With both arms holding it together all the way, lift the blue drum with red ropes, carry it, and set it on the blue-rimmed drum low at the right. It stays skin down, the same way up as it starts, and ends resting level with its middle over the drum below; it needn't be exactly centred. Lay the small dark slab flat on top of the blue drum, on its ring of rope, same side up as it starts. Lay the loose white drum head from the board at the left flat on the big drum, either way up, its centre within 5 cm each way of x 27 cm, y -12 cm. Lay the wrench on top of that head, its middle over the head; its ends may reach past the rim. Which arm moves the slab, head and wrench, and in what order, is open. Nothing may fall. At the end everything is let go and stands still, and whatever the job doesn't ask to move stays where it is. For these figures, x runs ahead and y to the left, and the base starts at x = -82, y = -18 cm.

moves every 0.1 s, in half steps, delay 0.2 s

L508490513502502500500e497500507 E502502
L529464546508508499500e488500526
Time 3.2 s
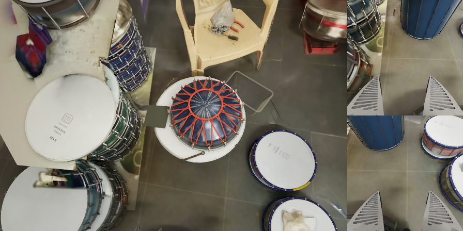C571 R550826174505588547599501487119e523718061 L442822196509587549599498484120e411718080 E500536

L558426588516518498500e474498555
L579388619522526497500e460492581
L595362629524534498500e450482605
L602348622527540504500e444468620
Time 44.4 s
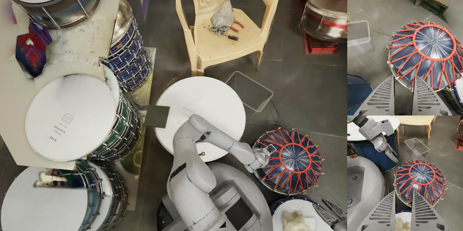C571 R648775232477579556592499540041e629656124 L608816293540589520563489423050e509690306 E500536

L490508490454400478500
L489510488454398478500
L489510488454398478500
L456472486466432476500
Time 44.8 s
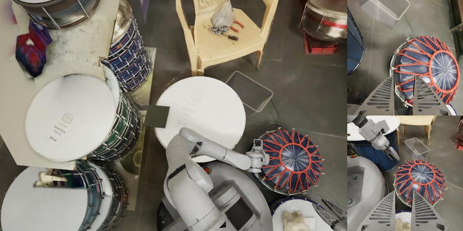C571 R648775232477579556592499540041e629656124 L606817295540589520591458502050e497700297 E500536

L424436491479464473500
L401424499487476474500
L395426500486476475500
L393428496484478477500
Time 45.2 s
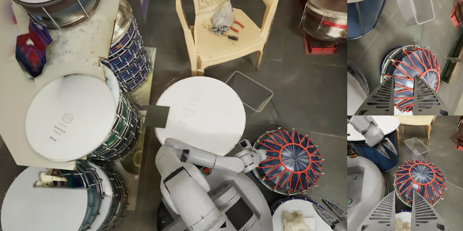C571 R648775231477579556592499539041e629656124 L599806295550584519574447540050e482702291 E500536

L393430493484478477500
L393432489484478477500
L393434482484480477500
L394434477497494476500
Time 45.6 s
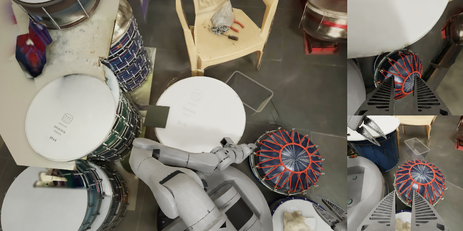C571 R648775231477579556592499539041e629656124 L580785299565572522550437559050e451686287 E500536

L395436473511508474500
L392438469516512474500
L391438475517510475500
L394434480517510475500
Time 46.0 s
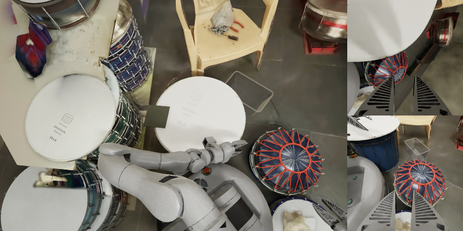C571 R648775231477579556592499539041e629656124 L564766299580554526534423554050e432666279 E500536

L397430487518510474500
L400428489519508472500
L404426494519508472500
L441460498510506485500
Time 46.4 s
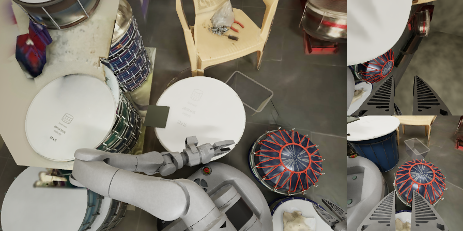C571 R648775231477579556592499539041e629656124 L545749297592530527518410540050e424651273 E500536

L475496497
L496500499
hold
hold
